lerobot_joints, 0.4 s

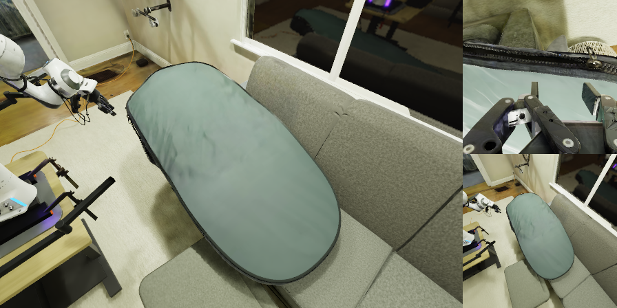R joints 0 12 15 -136 -62 159 85, 542 156 395, 40 -15 -90, 26 97 -5, 55. Camera 340 -1025 1233, 43 48 -76, 74 -67 0
{"j1.pos": 0.4, "j2.pos": 11.7, "j3.pos": 15.5, "j4.pos": -136.4, "j5.pos": -62.4, "j6.pos": 159.4, "j7.pos": 85.2, "grip.pos": 63}

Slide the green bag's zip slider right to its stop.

{"j1.pos": 2.9, "j2.pos": 15.4, "j3.pos": 13.5, "j4.pos": -132.9, "j5.pos": -69.5, "j6.pos": 157.6, "j7.pos": 93.7, "grip.pos": 62}
